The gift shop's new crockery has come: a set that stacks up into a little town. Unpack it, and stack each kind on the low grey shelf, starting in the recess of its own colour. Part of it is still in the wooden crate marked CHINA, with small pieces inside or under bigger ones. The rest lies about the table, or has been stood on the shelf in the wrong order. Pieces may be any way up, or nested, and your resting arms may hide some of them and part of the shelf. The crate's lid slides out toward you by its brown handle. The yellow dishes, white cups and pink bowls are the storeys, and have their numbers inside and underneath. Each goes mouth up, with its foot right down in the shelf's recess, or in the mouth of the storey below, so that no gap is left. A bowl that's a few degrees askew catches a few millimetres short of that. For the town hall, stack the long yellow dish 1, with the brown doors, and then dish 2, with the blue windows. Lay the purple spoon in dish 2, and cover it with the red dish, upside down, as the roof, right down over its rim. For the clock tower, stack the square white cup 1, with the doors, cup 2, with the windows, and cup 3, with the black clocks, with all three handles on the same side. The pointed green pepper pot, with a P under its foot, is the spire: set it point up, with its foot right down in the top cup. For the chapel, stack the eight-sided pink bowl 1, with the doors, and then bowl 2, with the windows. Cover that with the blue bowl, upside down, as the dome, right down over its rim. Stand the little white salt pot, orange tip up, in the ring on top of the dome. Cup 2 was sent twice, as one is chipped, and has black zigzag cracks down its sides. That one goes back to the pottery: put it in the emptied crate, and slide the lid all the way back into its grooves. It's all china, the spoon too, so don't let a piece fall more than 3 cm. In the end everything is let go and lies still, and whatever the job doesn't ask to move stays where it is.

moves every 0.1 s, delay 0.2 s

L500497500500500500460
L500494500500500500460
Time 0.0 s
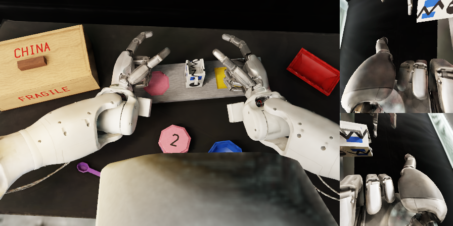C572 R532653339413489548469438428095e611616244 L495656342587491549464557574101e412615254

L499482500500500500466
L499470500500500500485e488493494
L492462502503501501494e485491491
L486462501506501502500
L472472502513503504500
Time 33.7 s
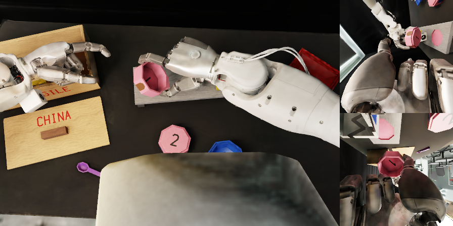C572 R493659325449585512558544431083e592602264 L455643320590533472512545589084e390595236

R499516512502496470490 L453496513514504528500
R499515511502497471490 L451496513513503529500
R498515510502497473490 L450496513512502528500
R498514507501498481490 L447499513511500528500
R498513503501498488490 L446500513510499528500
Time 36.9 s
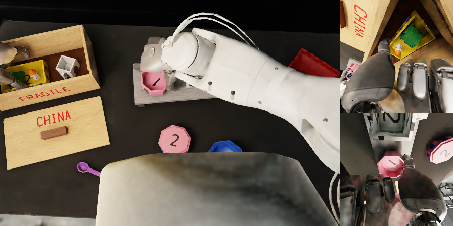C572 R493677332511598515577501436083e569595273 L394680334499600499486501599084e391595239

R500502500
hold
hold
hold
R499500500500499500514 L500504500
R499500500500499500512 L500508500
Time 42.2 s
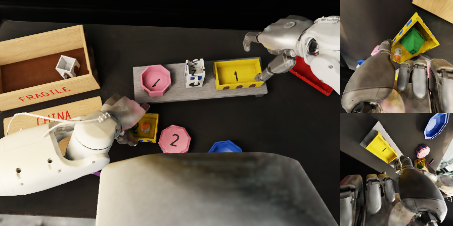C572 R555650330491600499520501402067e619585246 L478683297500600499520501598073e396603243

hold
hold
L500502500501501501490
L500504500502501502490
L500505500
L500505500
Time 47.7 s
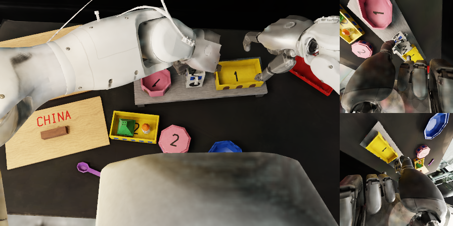C572 R555650330491600499520501402067e619585246 L517662332493594533598500522059e437582277

L501507502
L500506501
L499504501
L500502500500500500460
L500501500500500500460e503496501
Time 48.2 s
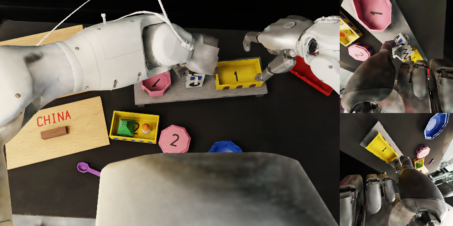C572 R555650330491600499520501402067e619585246 L517666333493594533598500522059e440582278

L500501500500500500460e503496501
L500501500500500501460
L500500500500500501460
hold
hold
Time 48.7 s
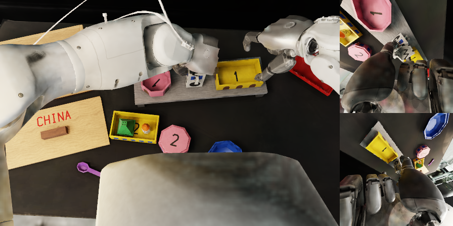C572 R555650330491600499520501402067e619586247 L517667333493594533598500522043e440581278

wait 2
R497503500 L499496500
R495505501500501499500 L499491500
R486514502500503497500 L492488502500496499490
R477523502500504496500 L485488503500493498490
R463530502500504496500 L469489508499487498490
R453534504500505496500 L457489510499483497490
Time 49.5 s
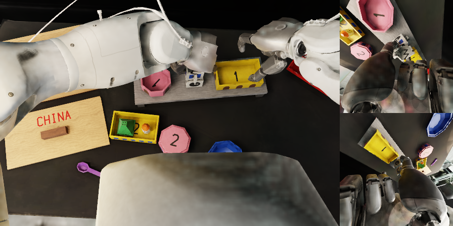C572 R549656331495600500516500401067e614588251 L514663333492594533596499526043e435578276

R445529502500504497500 L448489511500480497490
R442523501500502497500 L446489510499479497490e465489483
R450515501 L444488510499479497490e467489482
R459509500 L443488509500480498490
R476504500 L442489507499480499490
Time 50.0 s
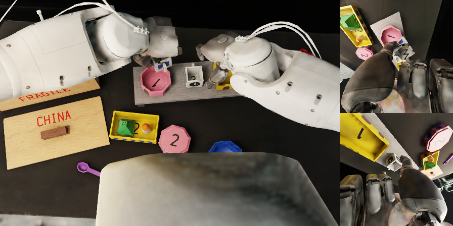C572 R522670332500600500510500401067e599596263 L488657338486595527581495559043e419574269

R488502499 L442488506499479499490
R497501500 L442488506500480500490
L441488505500480500490
L440488503500480500490
L440489501500480501490
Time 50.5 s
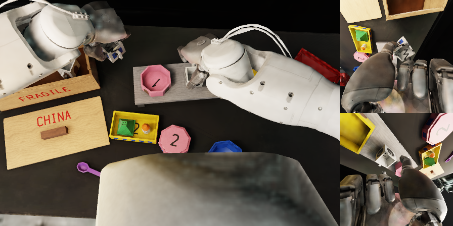C572 R516671332500600500510500401067e592598266 L456651341478596519553496585043e404572257

L440489500500480501490
L441489499500481501490
L440497497499481502490
L440505496499481502490
L445518495500483502490
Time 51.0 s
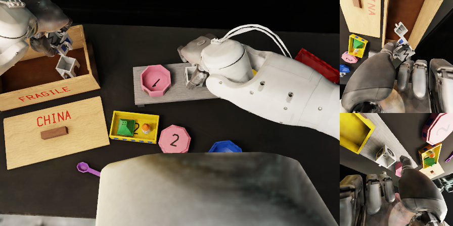C572 R516671332500600500510500400067e592598266 L424647341470595509519497598043e395573247

L450528495500485503490
L467535496499490502490
L483538498500494501490
L494540499
L499541499
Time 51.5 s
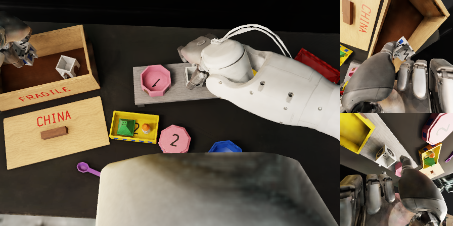C572 R516671332500600500510500400067e592598266 L403662339465594501496498600043e394578245

L501537500
L501533500
L501520500
L501510500
L500503501
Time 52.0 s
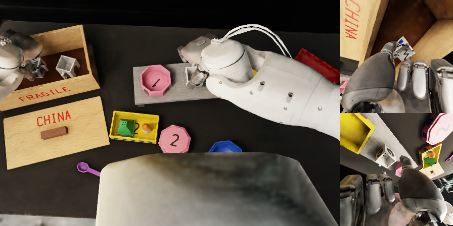C572 R516671332500600500510500400067e592598266 L402680338465594500496498600043e397583251

hold
hold
hold
L500502501
L500505501
L501506500
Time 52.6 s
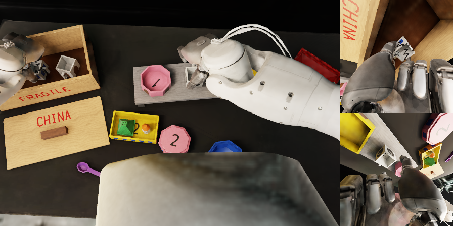C572 R516671332500600500510500400067e592598266 L402681339465594501496498600043e398584252

L501505500
L500503500
L500502500
hold
hold
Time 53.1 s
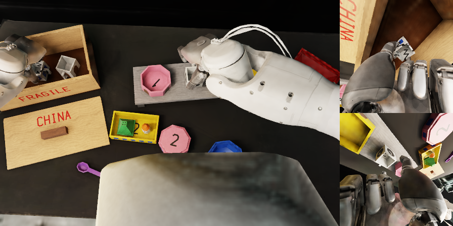C572 R516671332500600500510500400067e592598266 L402683339465594501496498600043e399585252

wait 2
R500507501501501501500 L500500500499501500520
R500513502 L500500500499501500520
R500514502 L500500500500500500518
R499513501
R500511500
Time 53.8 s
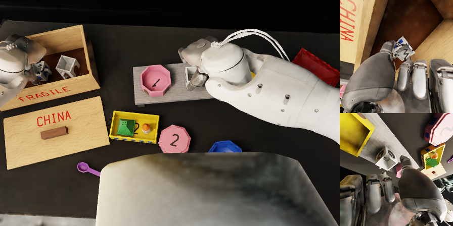C572 R516675333500600501509501400067e591600266 L402683339465594500496498600057e399585253

R500509500
R499506500
R499504500
R500501500500500500460
R500500500500500500460
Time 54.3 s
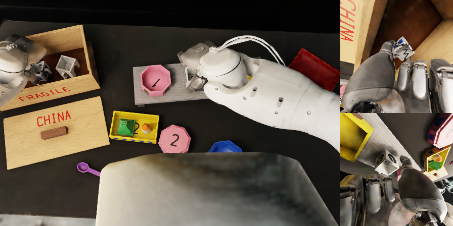C572 R516679333500600501509501400067e590602266 L402683339465594500496498600057e399585253

R500500500500500500460
R500500501500500500460
R500500501500500500460
R500500500500500500460
hold
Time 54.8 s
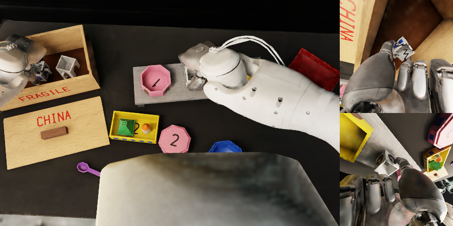C572 R516679333500600500509500400044e590601266 L402683339465594500496498600057e398585252

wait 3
R500496500 L501496500
R500492500 L502492500
R500480499500499500490 L505483500499501498500
R500470497500498500490 L509476501498502496500
R498473486500491500490 L517480502497504489500
R497481474500483500490 L523487502495507482500
R496494463500476500490 L526490503495509479509
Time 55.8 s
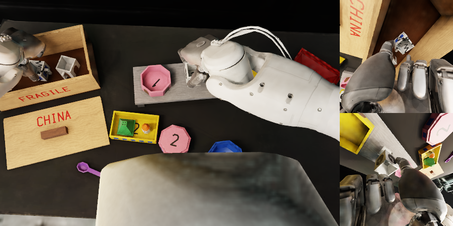C572 R515669330499600501516501401044e594597265 L407675339473596498500502600057e397583251

R494502456500471500490 L529490505496509478509
R493506452500470500490 L529491505498510478505
R493506453500469500490 L528491505499511479500
R493506453500469500490 L521495503500509484500
R493505453500469500490 L516499503502507488500
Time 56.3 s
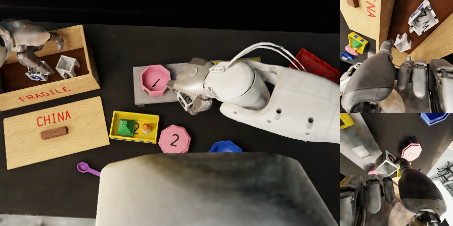C572 R511669306499600500564501423044e600591263 L422669341513599493520504598064e399585253

R493506452500469500490 L509511502501503494500
R492506452500470500490 L504521501500501498500
R492506452499470500490 L503519499
R492506452499469500490 L503514499
R492506452500468500490e481489511 L501507500
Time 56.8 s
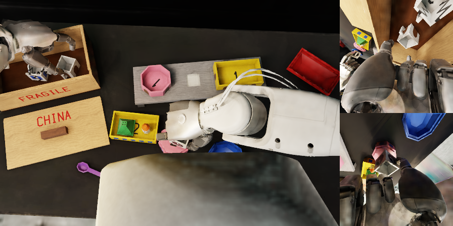C572 R507672280499600500596501471044e599588264 L426675342523597493527500596064e403590257

R492505452500469501490e475485514 L501502500
R493507457500472500490
R494509461500474500490
R496517474500484500490
R498524487500492500490e472496509
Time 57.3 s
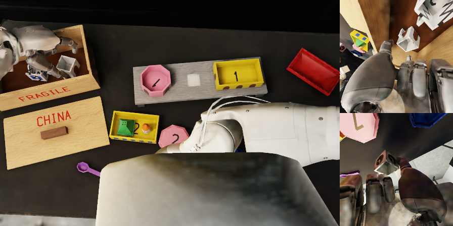C572 R503676256499600499597501525044e589584269 L426677342523597493526500596064e404591257

R499519495500497500490e473489508
R499512499
R500506500
Re495496501
Re496495501
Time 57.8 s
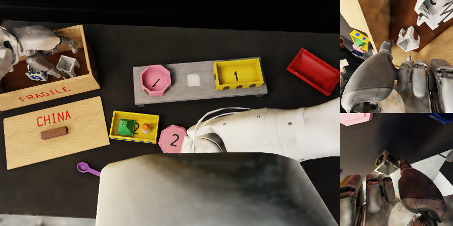C572 R503684253499600499595501532044e580583272 L427677342523597493526500596064e404591257

hold
hold
hold
R500502500
R500504501
R499505500e489494502
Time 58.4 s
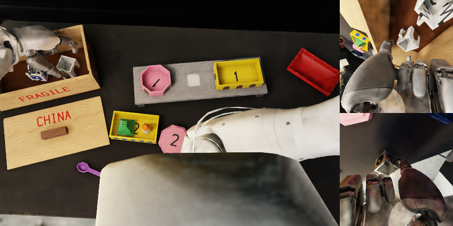C572 R503685253499600499595501532044e578582272 L427677342523597493526500596064e404591257

R499505500e487492503
R500503500
R500502500
hold
hold
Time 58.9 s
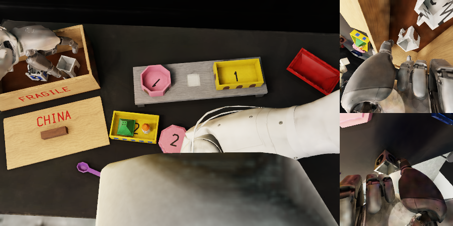C572 R503687253499600499595501532044e576581273 L427677342523597493526500596064e404591258

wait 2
R500501500500500500527 L500504500
R500501500500500500527 L500509500
R500500500500500500524 L501510499
R500500500500500500505 L502509499
Re494494501 L501508500
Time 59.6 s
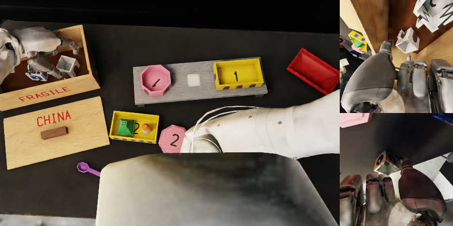C572 R502687253499600499595501532064e575581273 L427680342523597494526500596064e405593258

Re493493501 L501507500
L501505500
L501503499
L500501499500500499460
L500500500500500499460
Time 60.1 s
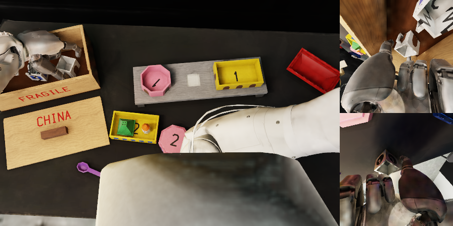C572 R502687253499600499595501532065e574580273 L427683342523597494526500596065e406595259

L500500500500500500460
L500500500500500500460
L500500500500500500460
L500500500500500500460
hold
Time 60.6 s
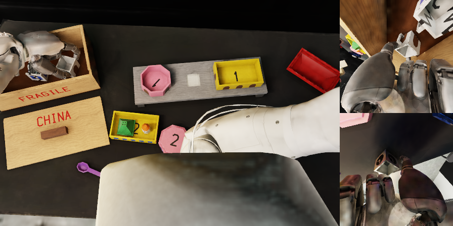C572 R502687253499600499595501532065e574579273 L427683342524597494526500597043e406594259

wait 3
R500496500 L500497500
R500493500 L500494500
R502482500 L499483500
R503472501500501500500 L499472500
R513472504498509502500 L498463501
R522475505495516503500 L499459501
R533484508493523504500 L505459500
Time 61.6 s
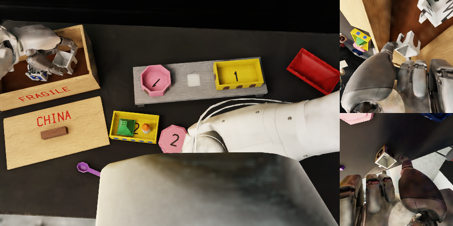C572 R505676253498600498596503527065e582574270 L428672342524597493526500596043e402589256

R540491509492528505500 L511460499500499500490
R543494509491531505500 L529465498500496500490
R543495510490531505500 L545469496501494500490
R543495510490530506500 L556480494501494500490
R543495509491531506500 L560490494500493500490
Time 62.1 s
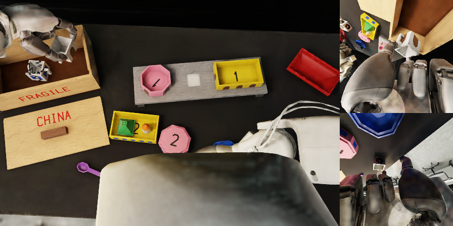C572 R525671258485598486596511475065e609571254 L440652340524597495522500598043e398580251

R543495509491531505500 L562502493500493500490
R543495509491531505500 L562509494501494500490
R543495509491530505500 L563513493500494500490
R543495509491530506500 L563513493500493500490
R542495509491530506500 L563513493500493500490
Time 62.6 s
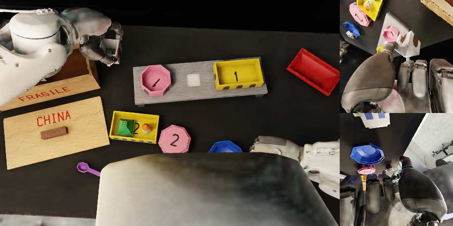C572 R549668263466593484565511425065e628578223 L473653337524597499508499600043e403580257

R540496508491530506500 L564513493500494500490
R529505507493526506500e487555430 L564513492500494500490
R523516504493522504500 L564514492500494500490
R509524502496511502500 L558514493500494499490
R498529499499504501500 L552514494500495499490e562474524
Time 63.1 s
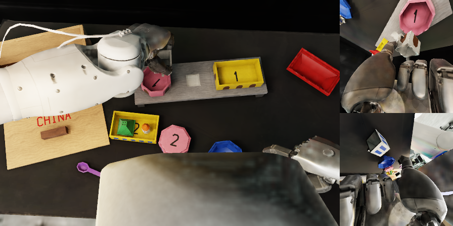C572 R567670267452587490521501402065e632598188 L506661334524597503495499600043e421584270

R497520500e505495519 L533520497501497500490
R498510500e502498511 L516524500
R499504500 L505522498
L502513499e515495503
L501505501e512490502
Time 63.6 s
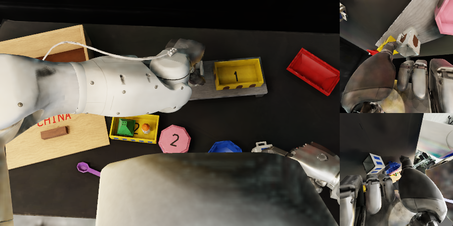C572 R566679267450586492518501402065e632598191 L521671332525597504490498599043e440582278

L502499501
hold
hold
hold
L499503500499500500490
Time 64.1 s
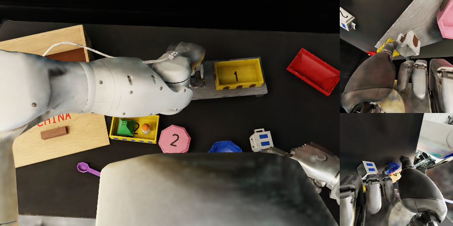C572 R566679267451586491518501402065e632598191 L521672332525597504490498599043e444581278

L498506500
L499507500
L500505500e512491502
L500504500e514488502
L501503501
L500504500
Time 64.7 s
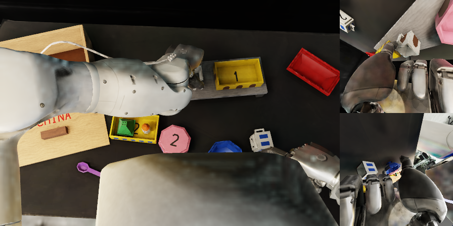C572 R566679267451586491518501402065e632599191 L521675332525597503490499600043e446580279

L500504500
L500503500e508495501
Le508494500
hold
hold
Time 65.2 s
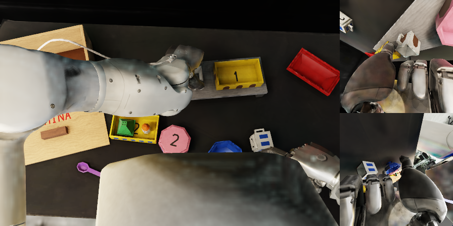C572 R566679267451586491518501402065e632599191 L521677332525597503490499600043e449579279

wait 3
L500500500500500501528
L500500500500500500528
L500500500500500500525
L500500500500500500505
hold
